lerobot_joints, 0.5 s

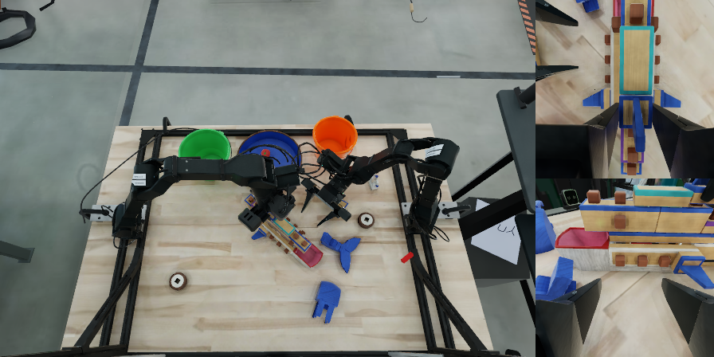R joints -30 106 36 6 -62 -62, 27 -121 46, -64 64 -42, 70 72 3, 63. L joints 7 121 106 -64 11 49, 17 6 115, -17 -19 -97, -72 70 -1, 31. Camera -297 9 1021, 43 1 -90, -1 -100 -2
{"right_j1.pos": -30.4, "right_j2.pos": 106.4, "right_j3.pos": 36.3, "right_j4.pos": 6.5, "right_j5.pos": -61.9, "right_j6.pos": -61.8, "right_grip.pos": 78, "left_j1.pos": 6.9, "left_j2.pos": 121.3, "left_j3.pos": 105.9, "left_j4.pos": -64.2, "left_j5.pos": 10.8, "left_j6.pos": 49.4, "left_grip.pos": 39}

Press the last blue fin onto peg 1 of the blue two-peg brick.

{"right_j1.pos": -30.4, "right_j2.pos": 106.4, "right_j3.pos": 36.3, "right_j4.pos": 6.5, "right_j5.pos": -61.9, "right_j6.pos": -61.8, "right_grip.pos": 78, "left_j1.pos": 6.8, "left_j2.pos": 122.1, "left_j3.pos": 105.0, "left_j4.pos": -63.9, "left_j5.pos": 10.7, "left_j6.pos": 49.3, "left_grip.pos": 20}
